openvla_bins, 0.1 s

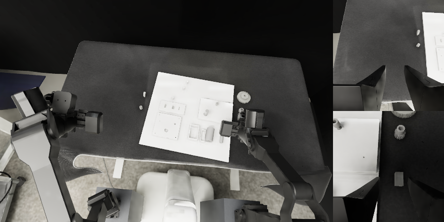R 312 72 864, 9 -15 98, 98 17 -7, 37. L -271 9 647, 8 -24 97, 99 12 -5, 24. Camera 854, 2 -43 -90

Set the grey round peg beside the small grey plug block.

111 119 127 129 122 114 109 128 128 128 128 128 128 73
